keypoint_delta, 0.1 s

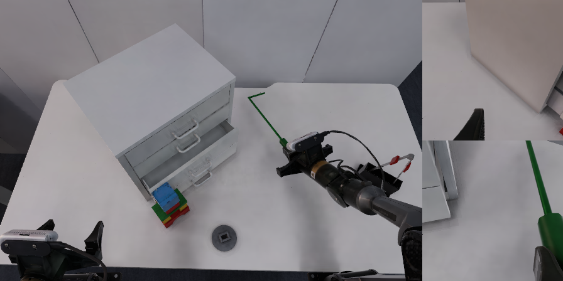R 226 735 372, -32 59 74, 90 -4 42, 19. L -289 599 122, 4 51 86, 100 -1 -3, 99. Camera 892, -1 88 48, 100 1 0

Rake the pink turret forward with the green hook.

R488466451532508508499509490 L500500500500500500500500500
